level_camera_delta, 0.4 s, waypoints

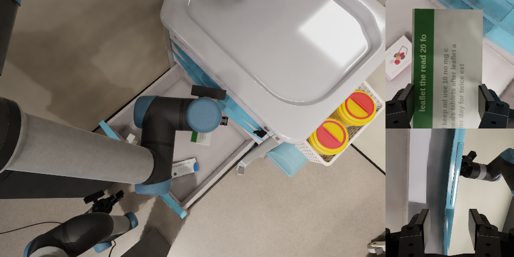R -318 1189 1, 63 -65 42, -55 -76 -36, 36. L 37 841 239, 4 97 25, 99 1 -17, 53. Camera 755, 0 97 24, 100 0 0

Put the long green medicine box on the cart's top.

R500500500500500500499 L492380529500547500460
